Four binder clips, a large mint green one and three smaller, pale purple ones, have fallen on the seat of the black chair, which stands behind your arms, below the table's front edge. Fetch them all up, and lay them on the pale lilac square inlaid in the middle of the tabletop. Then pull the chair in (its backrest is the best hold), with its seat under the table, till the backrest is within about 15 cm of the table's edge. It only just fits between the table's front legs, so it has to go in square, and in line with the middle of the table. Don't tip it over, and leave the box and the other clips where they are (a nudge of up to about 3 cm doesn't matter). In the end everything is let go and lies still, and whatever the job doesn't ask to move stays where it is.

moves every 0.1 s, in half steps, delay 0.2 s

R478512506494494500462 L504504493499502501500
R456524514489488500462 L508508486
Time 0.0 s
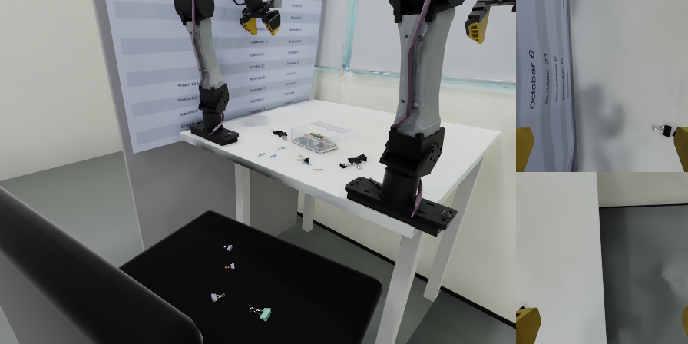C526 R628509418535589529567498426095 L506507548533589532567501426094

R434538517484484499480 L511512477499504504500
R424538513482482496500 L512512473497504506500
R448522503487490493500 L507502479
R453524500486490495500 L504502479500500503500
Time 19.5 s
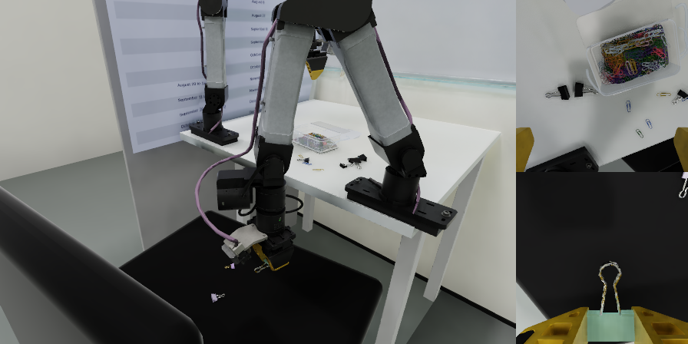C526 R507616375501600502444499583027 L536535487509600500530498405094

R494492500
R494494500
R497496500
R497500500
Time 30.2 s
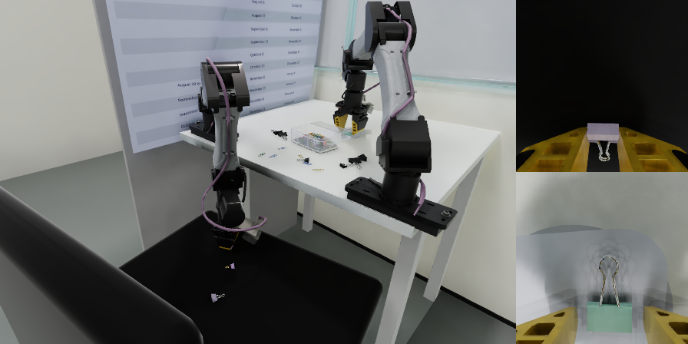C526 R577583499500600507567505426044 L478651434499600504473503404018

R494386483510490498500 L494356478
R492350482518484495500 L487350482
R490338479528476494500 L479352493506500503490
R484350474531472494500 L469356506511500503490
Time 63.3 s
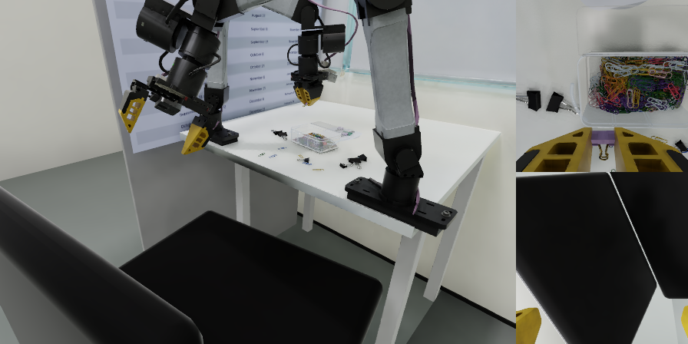C526 R455546371459584465577553537094 L539555485508599508559502419014

R420518454503486503500 L573516542494494497490
R440526459504488498500 L565514534496496496490
R445530459504488496500 L567520534496496496490
R444532460504488496500 L569526535494496494490
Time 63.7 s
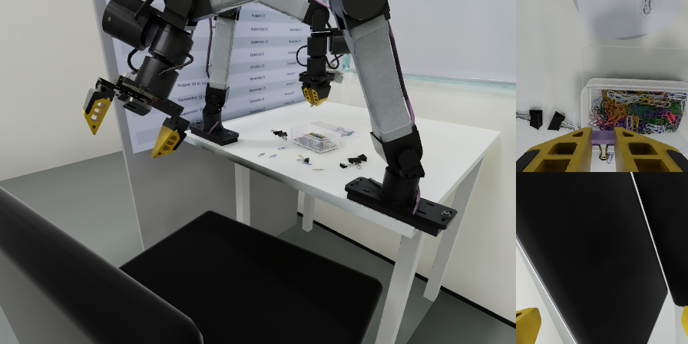C526 R444545364457583464572556542094 L546557491506600507562501422014

R432528455504486498500 L576532542494496494490
R447534460506488497500 L565530537496496496490
R457538464506488494500 L560530530497498494490
R467538471504490493500 L556530523496498493490
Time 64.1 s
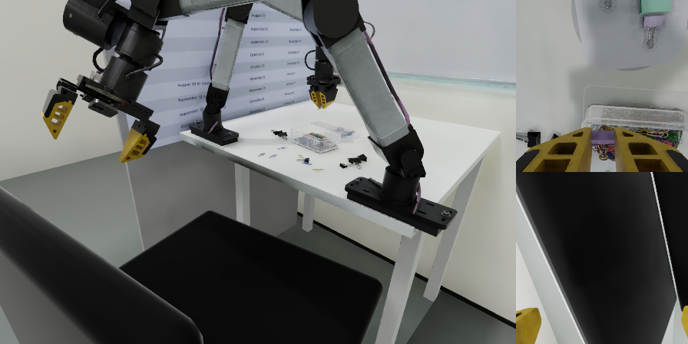C526 R434544357457582462567557547094 L553561497505600504566500424014

R465536475504492493500 L553530523496498493490
R473540479504492493500 L549530521497498494490
R480542481503494491500 L546526519498498493490
R485544483503494491500 L543520516498500493490
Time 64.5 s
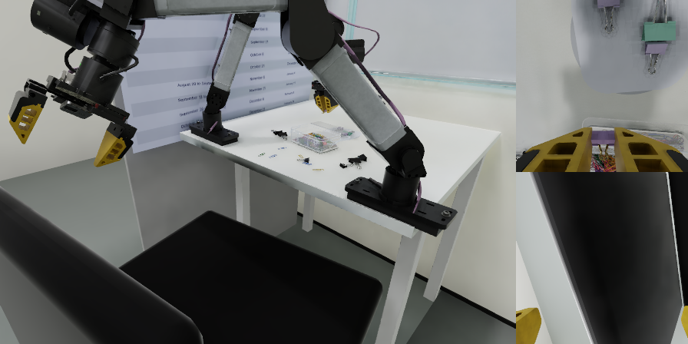C526 R427544352457582462564557551094 L557565501504600502567499426014

R487542488503496491500 L541518515498500493490
R487542488503496491500 L540518516498498493490
R487542488503496491500 L539518515500498494490
R487544488503496491500 L536520515500498494490
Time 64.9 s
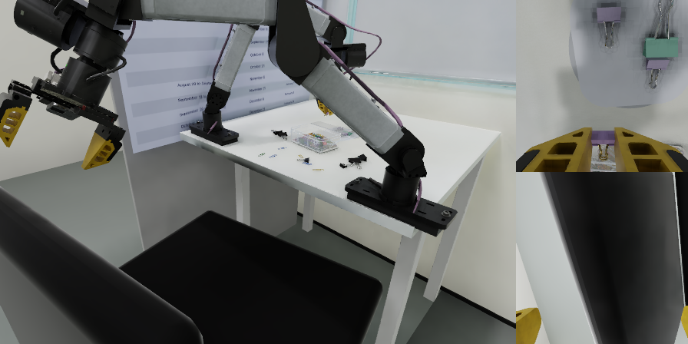C526 R424544350458582462562557553094 L559567502504600501568499427014

R493546490504496490500 L534518513500500494490
R498548493503496489500 L531514511500500494490
R506550497502498486500 L528510508500500494490
R506548497501498487500 L528508508501500493490
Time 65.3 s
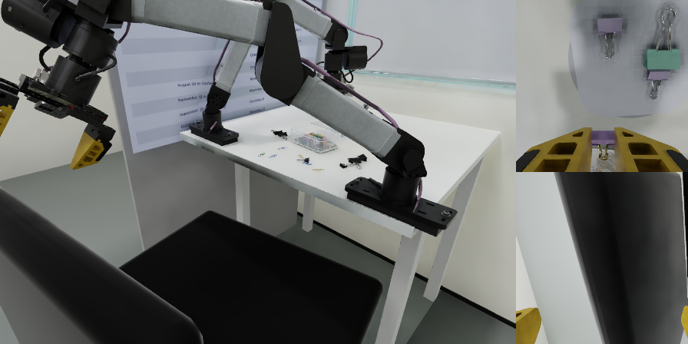C526 R421543348456581461561558554094 L561569504503600501569499427014

R503546497501498490500 L527508506501500493490
R498544496503498491500 L527508506500500494490
R497538497501498493500 L523508505
R497524497 L516506504
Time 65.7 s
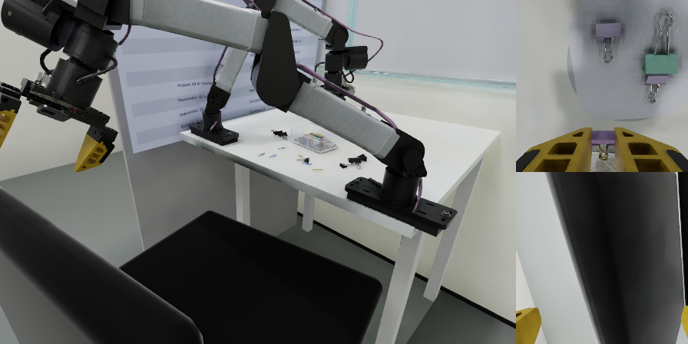C526 R422545348459583462562556555094 L562569504505600501569498427014

R499504499 L504502501
R497492500
R497490500
R499494499
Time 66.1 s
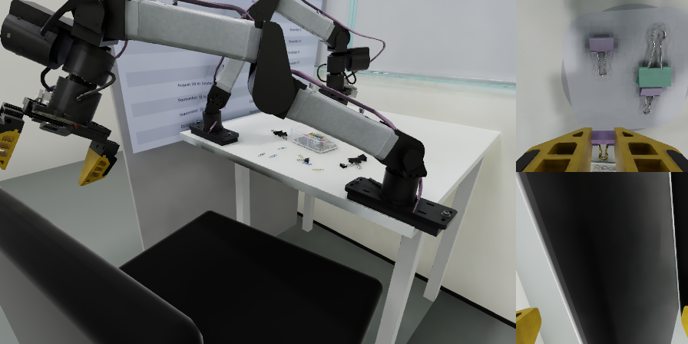C526 R422551348462584462564553556094 L564570505506600501569497427014

R500496500
R500496500
R500496500
R500496500
R500496500
hold
R496520499501500499500 L500518500500500503490
R493546496504500496500 L500538500499500507490
R491566495506500494500 L499554499499500510490
R490586490507500493500 L497564500499500513490
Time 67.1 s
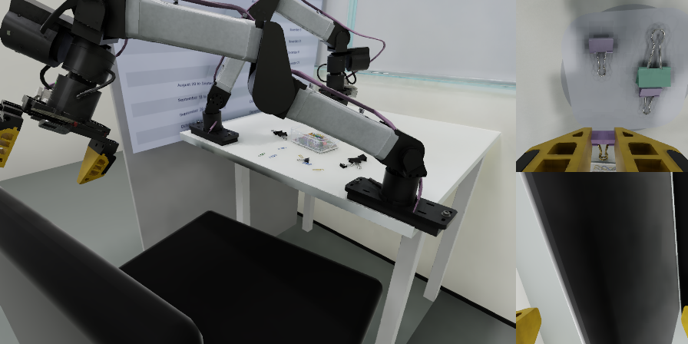C526 R422550348462584462563554556094 L564571505506600501569497427014

R493588493507500493500 L497554500499500510490
R493578496506500494500 L500542500499500507490
R489538500504502504500 L500528500
R490544499 L500524500
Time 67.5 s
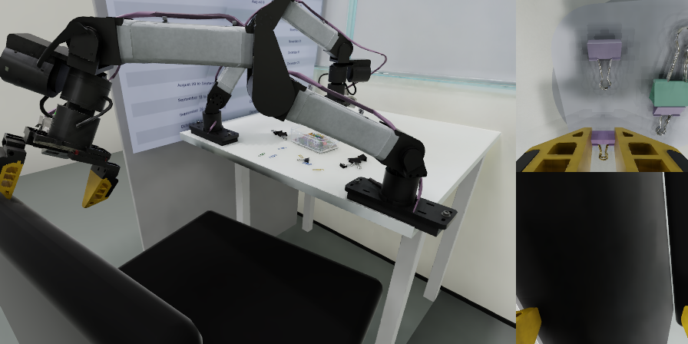C526 R422561347466587463566550557094 L564579505500600501569501427014

R500544500506502497500 L500518500
R504546501506502494500 L497518500
R507546501505502491492 L494516500502500504518
R510546501507502490492 L493516499500500506518
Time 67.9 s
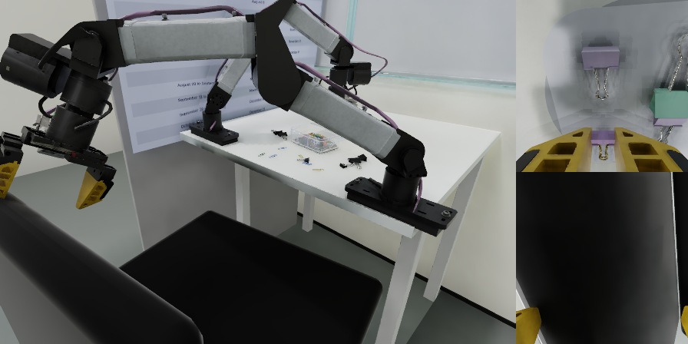C526 R419561347462585463563553557094 L565581505500600501569500427014

R514548502507502487495 L493516499500500506515
R519550507508502486500 L493514499
R519548507507502487500 L496510499
R517548505507502487500 L496504499
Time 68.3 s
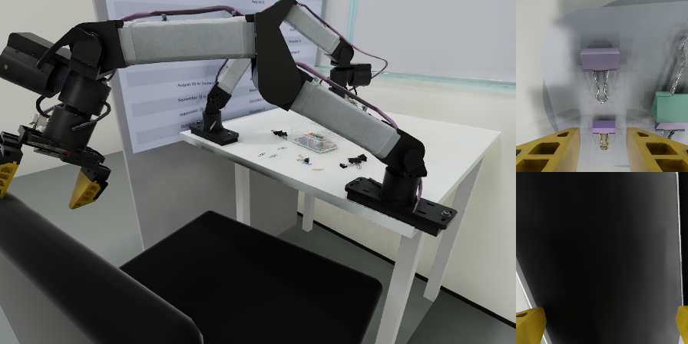C526 R418560346460584462561555557087 L565582505500600501569501427031

R517548505507502484490 L496488499
R517548505507502484490 L499472499
R519546507507502484484 L494444497500502497500
R520548508507502484489 L494416497500506494500
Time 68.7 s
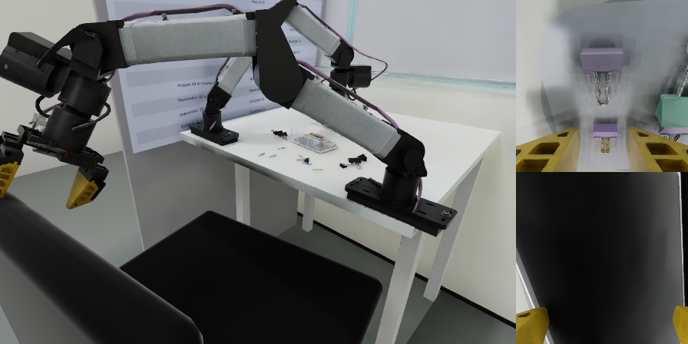C526 R418560346459583462560556557081 L564583505498600500569501427031

R523550511507502481493 L493422496500506494500
R526552513505504480460 L493402496503508489500
R526552513505504480460 L491400495502510486500
R532560516508504477460 L487402493502510486500
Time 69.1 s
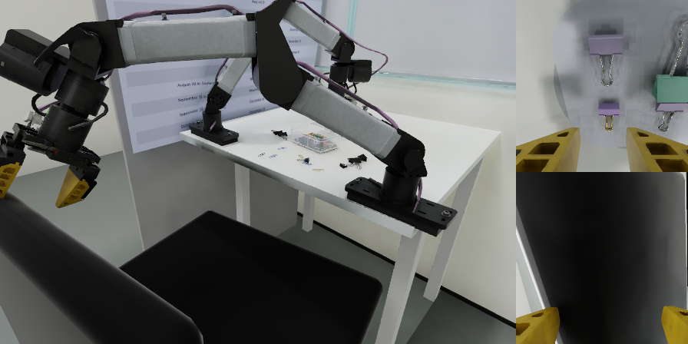C526 R416559345457581462559558557059 L563577504498600500567502426031

R540570524509504470471 L488412492501510487500
R546576527509504467480 L490436493501508490500
R550582528510506463500 L490446493501510490500
R529548511502500480500 L490450493503510489500
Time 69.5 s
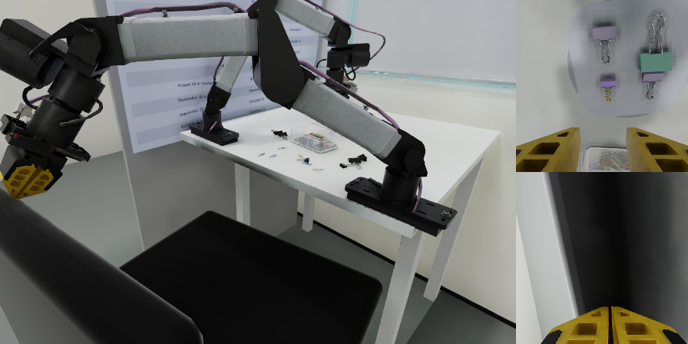C526 R415558344455581462557559557001 L562566504503600501565499424031

R490470496495498509500 L488448492503510489500
R463412490491498527500 L486450492503510489500
R456404486489498531500 L484458490501510490500
R459408488491498530500 L483464489503510491500
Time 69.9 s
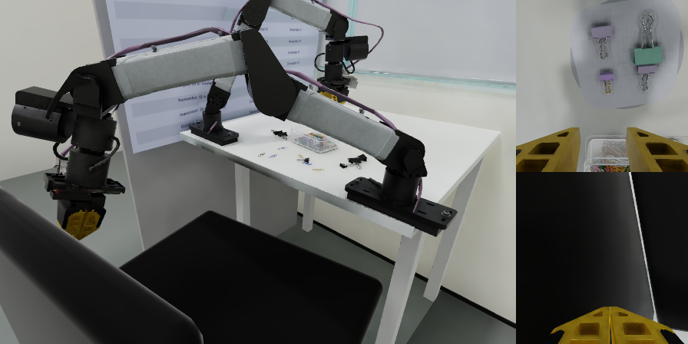C526 R426579348477592469572537559000 L562562504507600501562497422031

R469422489494498524500 L483466489503510491500
R480450492495498514500 L486466489503508491500
R491486495497498506500 L490470490503506491500
R503516500 L493474493501506493500
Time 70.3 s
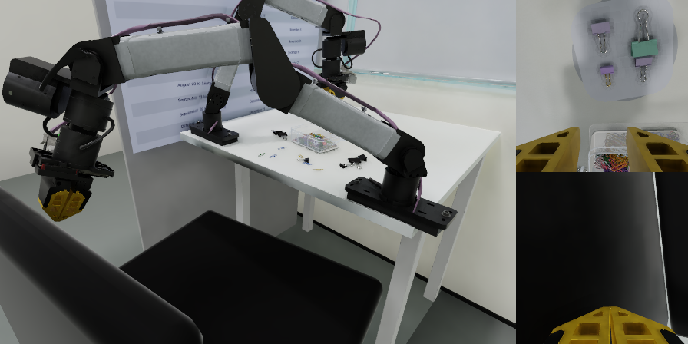C526 R421567347466588466566548558000 L560559504509600502559496420031

R510530501501500493500 L493480493500504494500
R510528501501500493500 L494482494500504494500
R506518503 L494482494500502494500
R501506501 L494482494501502496500
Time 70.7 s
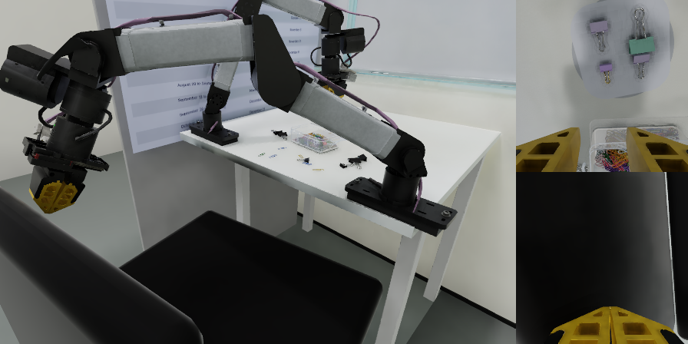C526 R420565346464587465564550558000 L560558504510599502558496419031

R500504500 L496482496503502494500
L498486496
L500494497
L500502500
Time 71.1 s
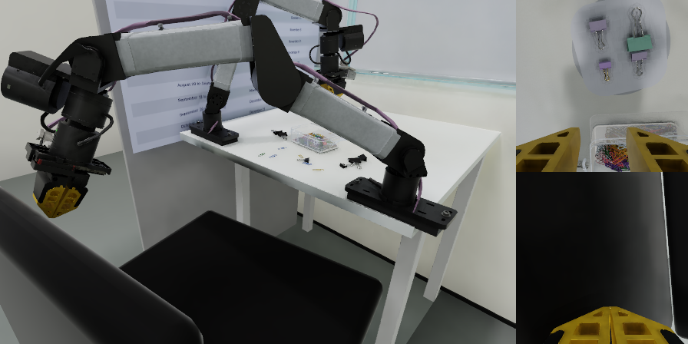C526 R421567346465587465565549558000 L559556503512599502557495418031

L501504501
L501504501
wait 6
R518478492500498500514
R538456483500494500509
R564424464497488503536
